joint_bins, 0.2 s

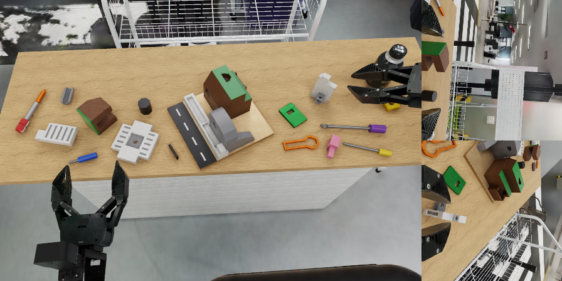R joints -26 -51 15 -79 -24 15 65, 579 -310 218, 47 74 -48, 87 -47 12, 31. L joints 46 13 5 -136 16 -4 7, 403 279 234, 100 3 5, 3 -100 7, 95. Camera 136 55 827, 45 -2 -89, -5 -100 0

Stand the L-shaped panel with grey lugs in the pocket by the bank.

112 138 138 155 133 132 139 92 128 128 128 128 128 128 128 254
